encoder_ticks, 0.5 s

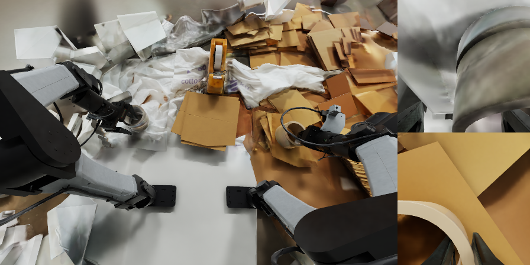R joints -52 76 42 -37 -20 -30, 213 -365 77, 46 -3 -89, -29 -95 -12, 16. L joints 28 105 69 -68 14 -50, 252 276 55, -10 -33 -94, 98 -18 -4, 63. Camera 54 6 561, 32 1 -95, 2 -100 -1
1461,2913,2529,1627,1818,1712,16,2365,3243,2830,1273,2209,1477,63

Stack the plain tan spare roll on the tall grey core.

1578,2796,2555,1514,1852,1776,0,2379,3238,2892,1206,2215,1494,64
